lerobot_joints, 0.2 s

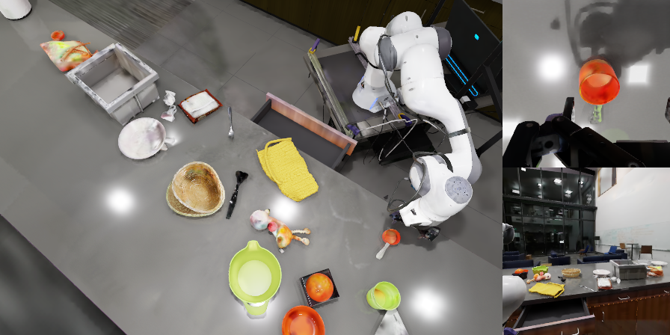R joints 52 37 26 -83 -17 118 43, 219 684 124, 0 2 -100, -62 79 2, 88. Camera 809 853 1235, -11 -44 -89, -96 26 -2
{"j1.pos": 52.2, "j2.pos": 36.9, "j3.pos": 25.9, "j4.pos": -83.4, "j5.pos": -16.7, "j6.pos": 118.1, "j7.pos": 42.9, "grip.pos": 100}

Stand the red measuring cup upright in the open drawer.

{"j1.pos": 54.1, "j2.pos": 41.3, "j3.pos": 25.4, "j4.pos": -77.6, "j5.pos": -18.0, "j6.pos": 115.5, "j7.pos": 41.4, "grip.pos": 100}
